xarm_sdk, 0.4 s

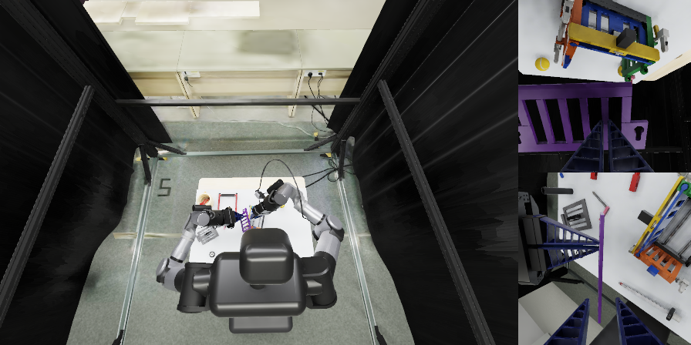R 300 19 250, -19 59 -78, 22 -75 -62, 29. L 318 85 196, 14 -75 -65, 97 23 -5, 7. Camera 40 -1 1440, 42 -1 -91, -2 -100 1
right.set_servo_cartesian([300.2, 19.1, 250.0, -141.6, 0.8, 17.0])
right.set_gripper_position(234)
left.set_servo_cartesian([318.5, 84.8, 195.7, -175.6, 49.3, 106.7])
left.set_gripper_position(56)

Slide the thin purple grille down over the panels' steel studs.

right.set_servo_cartesian([295.4, 25.9, 242.7, -139.6, 3.3, 13.1])
right.set_gripper_position(227)
left.set_servo_cartesian([319.2, 85.0, 196.1, -175.6, 49.5, 106.8])
left.set_gripper_position(0)
